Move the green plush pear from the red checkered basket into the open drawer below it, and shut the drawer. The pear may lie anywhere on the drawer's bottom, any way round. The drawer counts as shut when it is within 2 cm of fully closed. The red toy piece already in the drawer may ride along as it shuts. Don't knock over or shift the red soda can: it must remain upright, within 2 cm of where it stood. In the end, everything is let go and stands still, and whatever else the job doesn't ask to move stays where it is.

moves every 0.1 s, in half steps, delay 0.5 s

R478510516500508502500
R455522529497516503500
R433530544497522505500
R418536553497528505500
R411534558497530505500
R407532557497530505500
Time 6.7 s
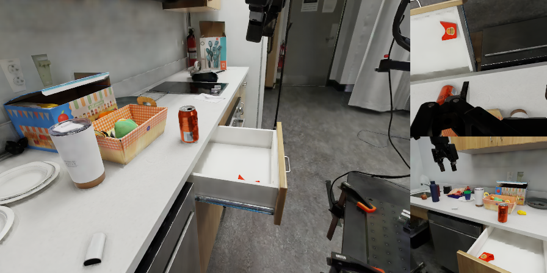C528 R526508342486599510455503411088e649448298

R407530559497530505500
R407528559499530506500
R407528559499530506500
R407526559499530506500
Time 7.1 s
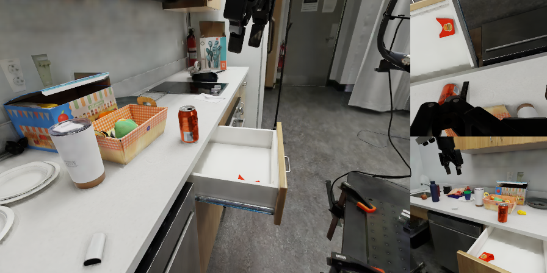C528 R518514348484598510446500416088e641446302

R407526559497530505500
R407528559497530505500
R406528561497530505500
R406528561497530505500
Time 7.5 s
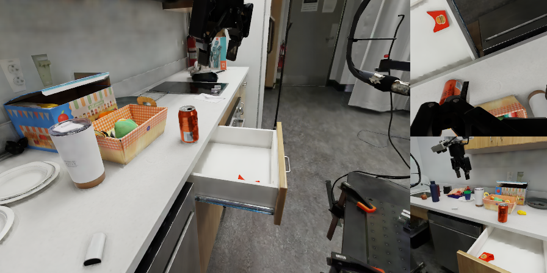C528 R506519355483598510435496424088e630445308

R404528561497530505500
R404528561496530507500
R402530560496530507500
R404530561496530507500
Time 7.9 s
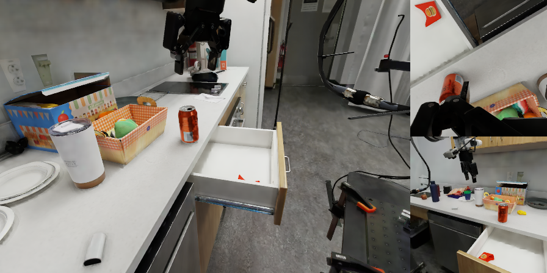C528 R495525362482598510426493434088e619446315

R404530562496530507500
R404530562496530507500
R404530564496530507500
R404530564496530507500
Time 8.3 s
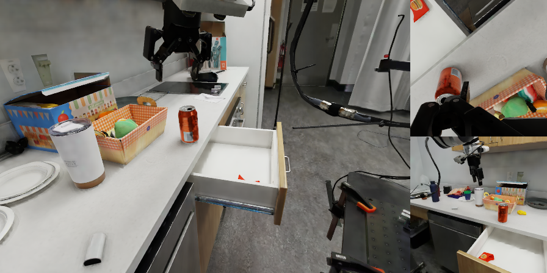C528 R483530369480598510417489445088e608449323

R404530564496530507500
R402530562496530507500
R402530562496530507500
R402530562497530505500
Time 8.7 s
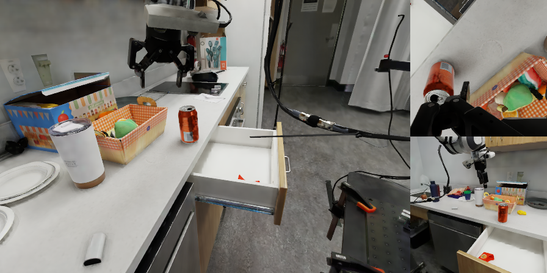C528 R472535377479597510411485457088e597455330

R407528559497530505500
R416524553497526503500
R430518546498524502500
R452508532498516500500
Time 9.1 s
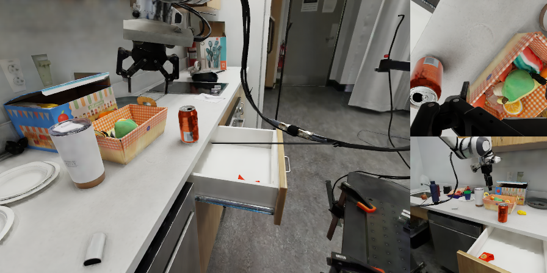C528 R462540384477597510407481468088e588461335

R461504528498514500500
R468502526500514500500
R470500524500514500500
R473502521500512498500
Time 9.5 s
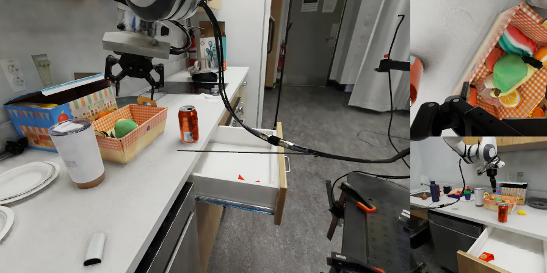C528 R449546391475596510405477481088e578472341

R476502517500510498500
R478502518500510498500
R480502518500510498500
R482500518500510498500
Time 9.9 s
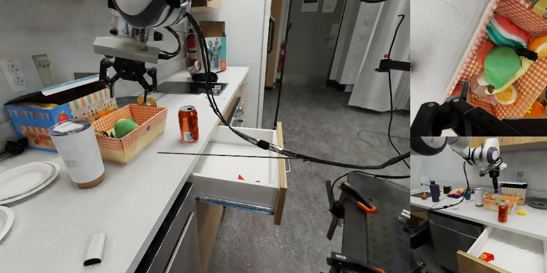C528 R444547394474596510404475486088e573478343

R487498513500508498500
R492496510500506498500
R494496507500506498500
R499494506500506498500
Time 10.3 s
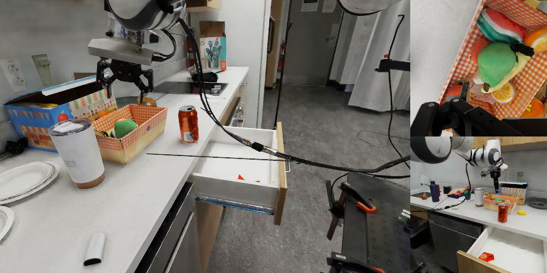C528 R441549396474596510404475489088e570483344

R499494504501506496500
R502494502
R500496502
hold
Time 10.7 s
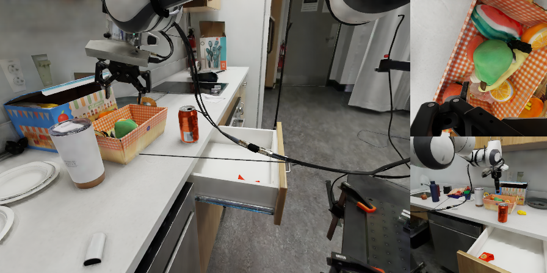C528 R439549397473596510404474491088e568486344

hold
R501502504
hold
hold
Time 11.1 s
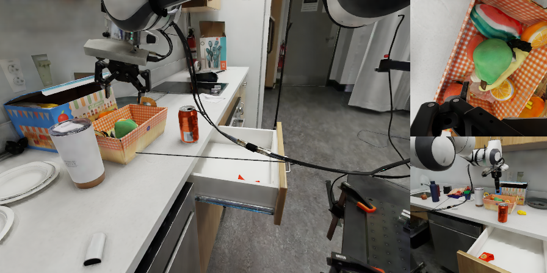C528 R439548397475596511403475493088e567488344

hold
hold
hold
hold
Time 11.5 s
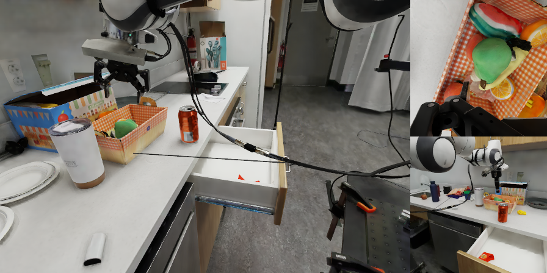C528 R439549398475596511403476493088e566489344

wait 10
R497522497500492498494
R491546496503484497494
R484570496503478497495
R478588497505474497500
R476594499504478499500
R475592503504482501500
R477574503502488502500
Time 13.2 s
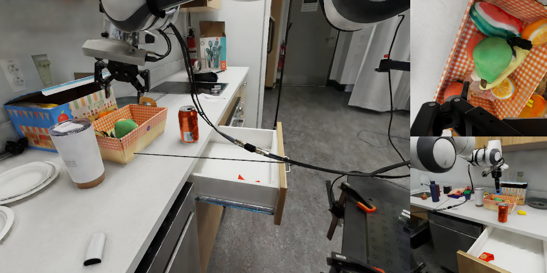C528 R439550398476596511403477492082e566490344

R481558504502490502500
R480540506503492505500
R480530506503492507500
R480518506503494507500
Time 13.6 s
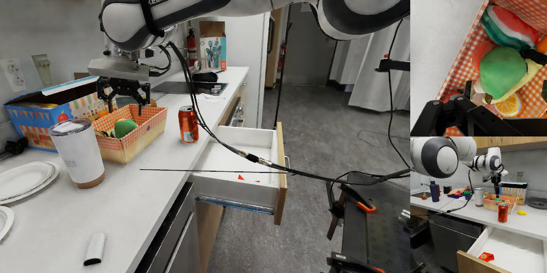C528 R439562397479597510403481484082e564494345

R485514505503494505500
R485510505503494505460
R485508505503494505460
R485506505503494505460
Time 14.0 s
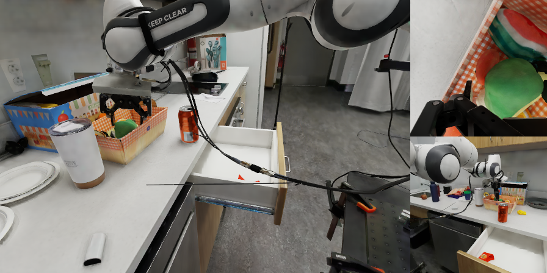C528 R438569397480597509403482482082e563497345

R485506505503494505460
R487508503501496504460
R491506504502496502460
R493504503500498502460
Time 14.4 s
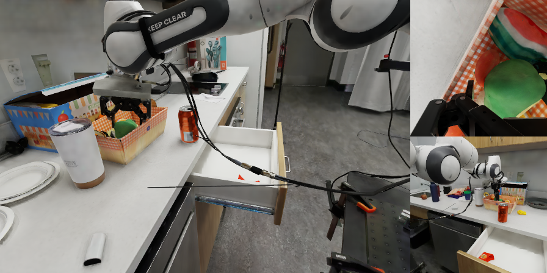C528 R438571397480597510403481482068e563497346

R496500501500500502460
hold
hold
hold
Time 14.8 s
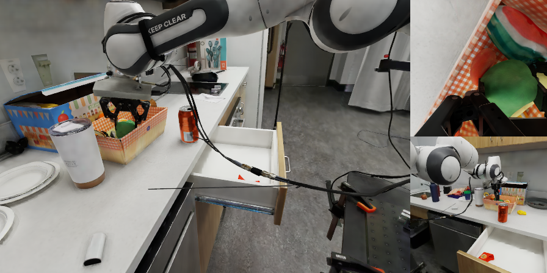C528 R437571397478597510404480480056e563498346

hold
R500470500
R500442500500500502490
R502416498
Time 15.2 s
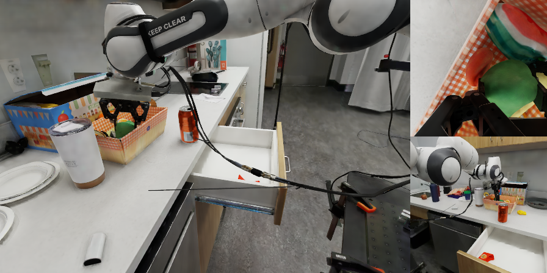C528 R436572397477597510404480479056e562498346

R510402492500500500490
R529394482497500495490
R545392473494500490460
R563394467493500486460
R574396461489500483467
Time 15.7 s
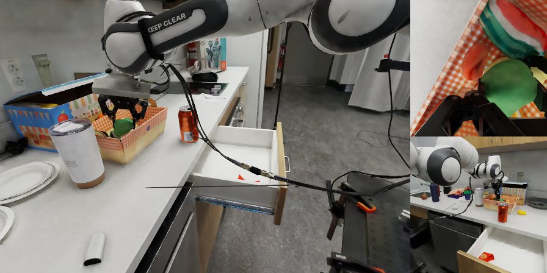C528 R434567399475596512405477479055e563498345

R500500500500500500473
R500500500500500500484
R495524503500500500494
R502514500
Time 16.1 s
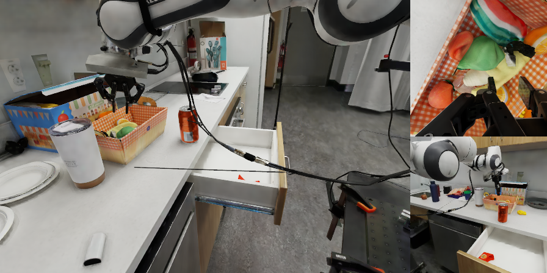C528 R436552398475596512405478479027e564494345

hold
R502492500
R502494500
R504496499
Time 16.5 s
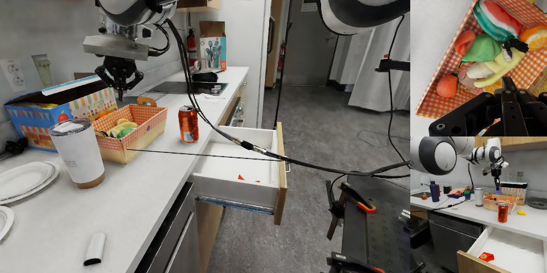C528 R438547397476596512405478480000e565490344

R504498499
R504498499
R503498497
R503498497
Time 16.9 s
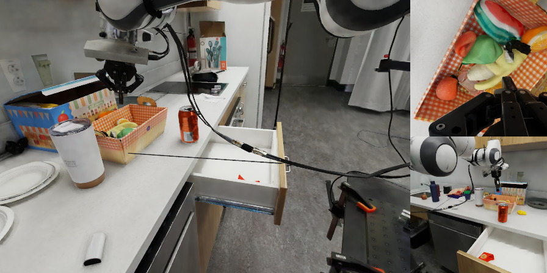C528 R438548398476596512405478480000e565491344

R503498497
R505498497
R504498499
R504498499
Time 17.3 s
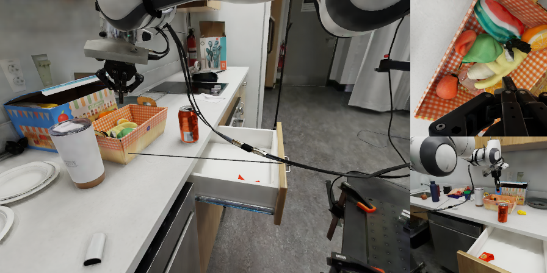C528 R438548398476596513404479480000e565491344

R504500499502490498540
R505502497505480497540
R507504497508466494540
R507506497508458492540
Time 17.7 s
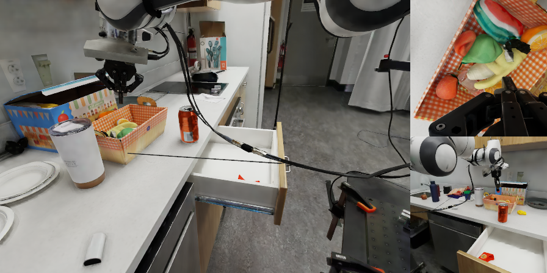C528 R438548398476596512404479480000e565491344

R509508496510454492540
R509510496510452492540e507494506
R509510498510450492540
R510512500512450492537
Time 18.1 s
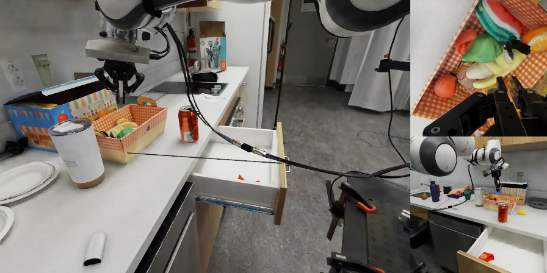C528 R438548398476596512406480474018e565491344

R510512500512448490527
R512514501512448490517
R510514500514448491508
R510514502514450491500
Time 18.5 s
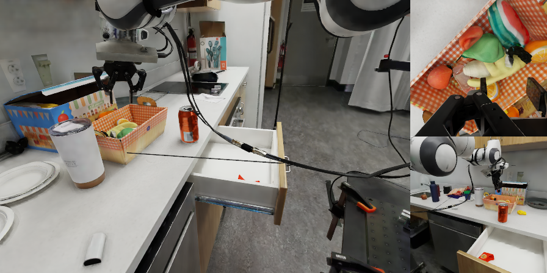C528 R438548397476596511414484452056e565491344

R512514503514450491500
R510514502514450491500
R510512502512448492500
R510512502512448492500
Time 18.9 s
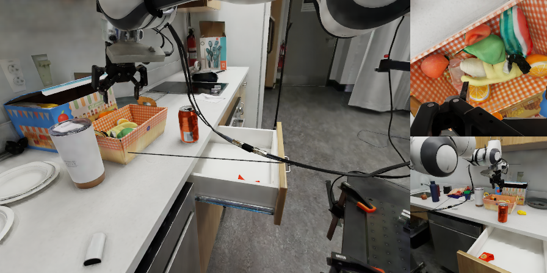C528 R438549397476597510429490431088e565491345

R510512502512448492500
R512514503514448491500
R510514502514448491500
R510514502514448493500
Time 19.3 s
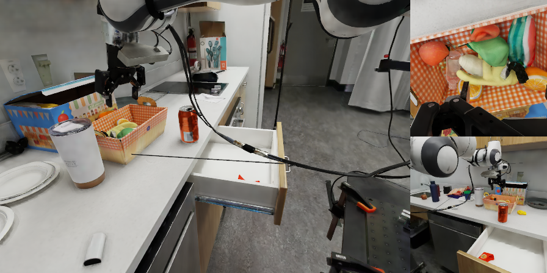C528 R439550396477597509451497413088e566491345

R510512502512450492500
R509512504512450492500
R507510504510464494500
R505508503507478495500
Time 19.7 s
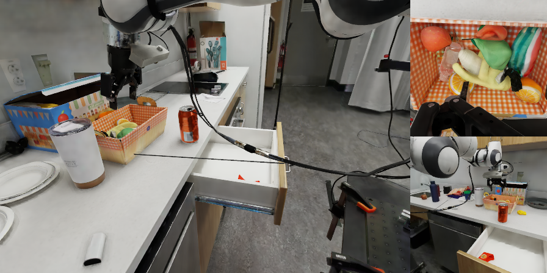C528 R440551396478597509476503403088e566491346

R503508505505490497500
R503508505504494499500
R501508506
R501508506
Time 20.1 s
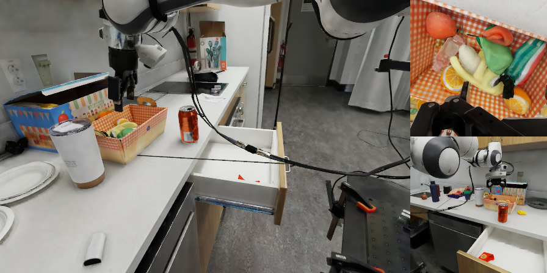C528 R441552396479597508500508400088e567491347

R501506504
R499504504
R497502503
R495500503
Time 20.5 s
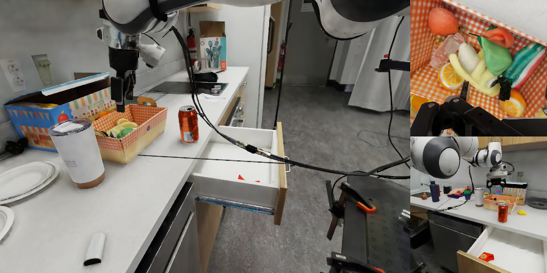C528 R441552396480598508504509400088e567491347

R494500501
R496500501
hold
hold
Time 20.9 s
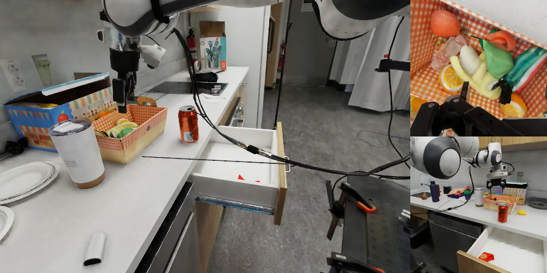C528 R442553396480598508505510401088e567491348

hold
hold
R495518503502492498469
R491538504505484497469
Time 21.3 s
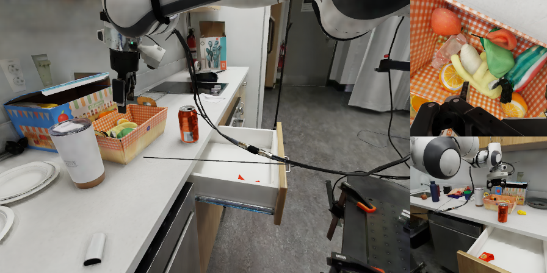C528 R441553396479597509505510401088e567491348

R484554507505474497472
R480560506505472497482
R478556507504472499493
R480534508504480499500
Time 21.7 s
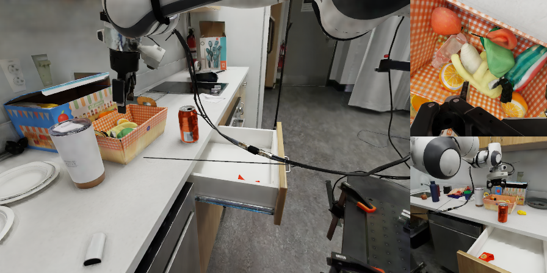C528 R441553396479597509506510401087e567491348

R480524508504482501500
R480516506504484501500
R481514504502484500500
R481516504502486500500
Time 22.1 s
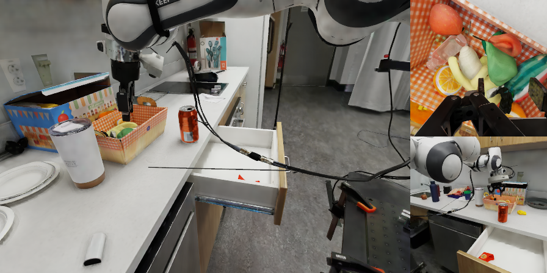C528 R441561397481598509515512402056e566494348

R483516504502486500500
R485518505502486498500
R485518505502486498500
R487512503502490498500
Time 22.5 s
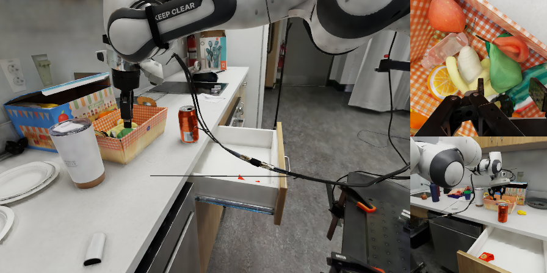C528 R439566398481598509524513404057e565498349

R490506500502492498500
R492500500
R494496499
R496496499
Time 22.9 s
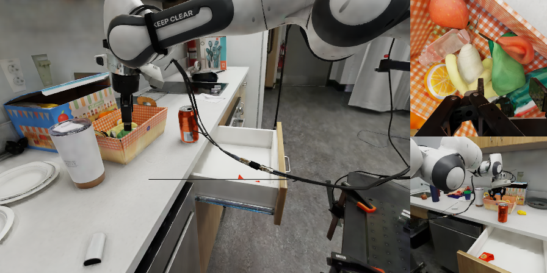C528 R438569398480598509529514405057e563501349

R496498499
hold
hold
hold
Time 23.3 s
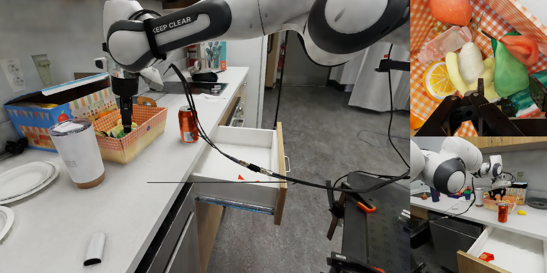C528 R437570399480598509530515406057e563503349

hold
hold
hold
hold
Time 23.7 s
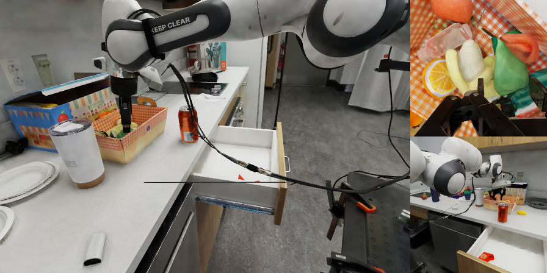C528 R437570398480598509532515406057e562504349

hold
R502506498
R502512498
R503520497
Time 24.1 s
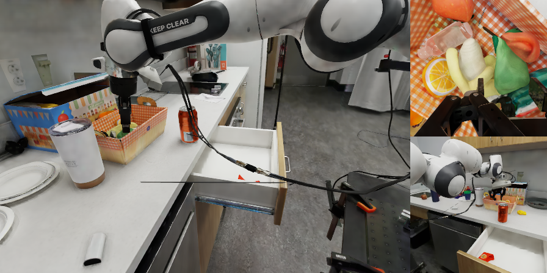C528 R436570398480598509532515406057e561505349

R503524497
R503528497
R501526496
R498526498
R498524498
R498522498
R500522498
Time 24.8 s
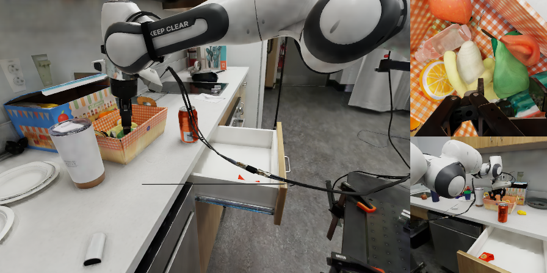C528 R437572398481598508533514407057e561506349

R500522498
R500522498
R500522498
R500522498499504504500
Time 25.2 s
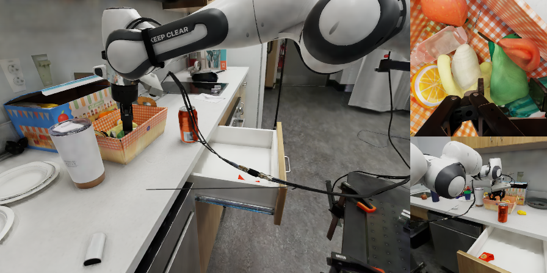C528 R437575398482598508533514407057e561506349

R500518498499504504500
R500514500499504506500
R500510500499504506500
R500508500499504504500
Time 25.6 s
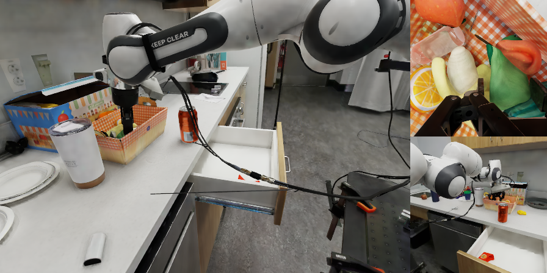C528 R437578397482598509534514407057e561506349

R502506498499504504500
R503506497
R505506497
R508506494
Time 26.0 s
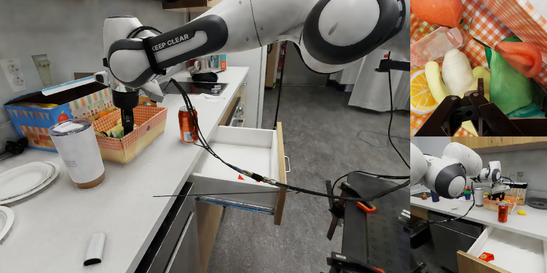C528 R437579397482598509534515407057e561506349

R508506490
R508506490
R506506491
R506504493
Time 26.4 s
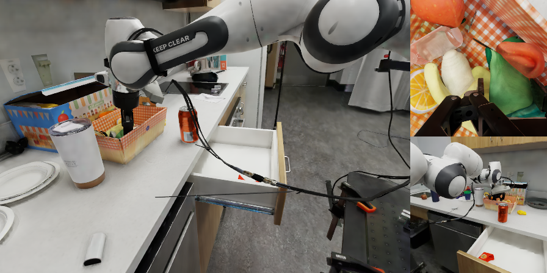C528 R436579398479597509533516407057e562505349

R503504497
hold
hold
hold
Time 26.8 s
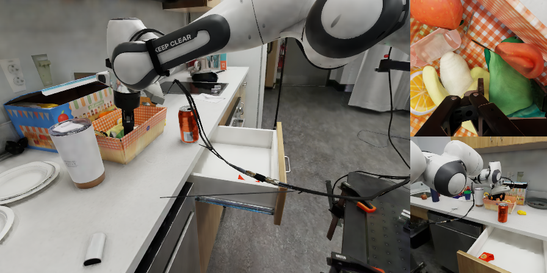C528 R437580397479597509532515406057e563504350

hold
R496504501
R494506499
R494506499
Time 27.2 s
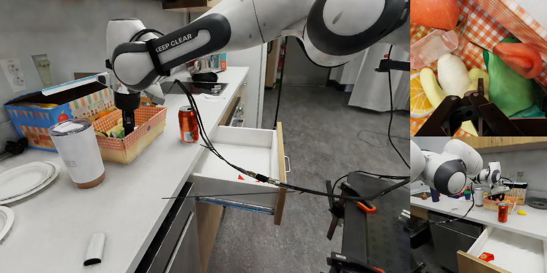C528 R438580397480598509532515407057e563503350

R494506499
R494506499500500500460
R494506499500500500460
R494506501500500500460
R494506501500500500460
R494506501500500500460
R494506501500500500460
R496506501
R498506502
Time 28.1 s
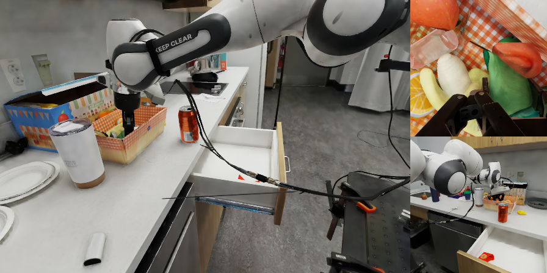C528 R438580397480598509532515407047e563503350

R498506502
R500506502
R500506502
R500506502
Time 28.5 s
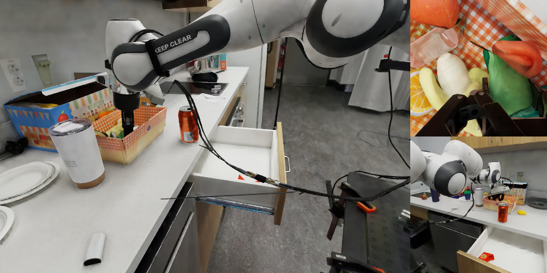C528 R437580397480598509532515407047e562504350

R500506502
R500506502
R500506502
R500506502
